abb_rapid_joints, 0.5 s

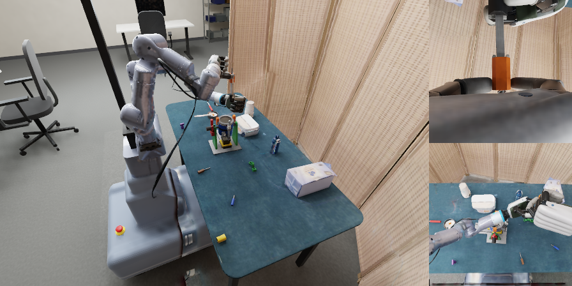R joints 143 -34 -99 -97 -96 102 -19, 407 -134 530, 84 -3 -54, -5 99 -13, 20, tips -7 110 106, -24 131 133, -28 82 82, -48 88 81, -64 89 70. L joints -89 -90 -5 -62 83 59 -126, 404 -149 430, -61 -56 56, 70 -71 5, 23, tips -17 108 104, -2 130 135, 8 89 66, 27 85 67, 45 85 61. Camera 66 -923 873, 24 73 -65, 95 -32 -1
T_ROB_R: MoveAbsJ [143.1,-33.6,-99.0,-97.1,-95.7,102.0,-19.3], vmax, fine, tool0;
T_ROB_R: g_MoveTo 19.7;
T_ROB_R: Set_thumb [-6.9,110.1,106.0];
T_ROB_R: Set_index [-24.2,131.1,132.9];
T_ROB_R: Set_middle [-28.0,81.9,82.0];
T_ROB_R: Set_ring [-47.9,87.6,81.0];
T_ROB_R: Set_little [-64.2,89.4,69.9];
T_ROB_L: MoveAbsJ [-88.6,-89.7,-5.5,-61.7,83.4,58.8,-126.1], vmax, fine, tool0;
T_ROB_L: g_MoveTo 23.2;
T_ROB_L: Set_thumb [-17.0,108.2,103.8];
T_ROB_L: Set_index [-2.1,130.1,134.7];
T_ROB_L: Set_middle [8.2,88.7,66.3];
T_ROB_L: Set_ring [27.2,85.5,67.2];
T_ROB_L: Set_little [45.0,84.7,60.8];

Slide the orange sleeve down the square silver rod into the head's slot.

T_ROB_R: MoveAbsJ [140.1,-34.1,-97.0,-99.7,-95.7,102.2,-23.4], vmax, fine, tool0;
T_ROB_R: g_MoveTo 0.0;
T_ROB_R: Set_thumb [-6.9,110.1,106.2];
T_ROB_R: Set_index [-24.2,131.6,133.0];
T_ROB_L: MoveAbsJ [-88.6,-89.7,-5.4,-61.7,83.4,58.7,-126.1], vmax, fine, tool0;
T_ROB_L: g_MoveTo 0.0;
T_ROB_L: Set_thumb [-17.0,108.0,104.3];
T_ROB_L: Set_index [-2.1,129.6,134.6];
T_ROB_L: Set_ring [27.2,85.4,67.3];
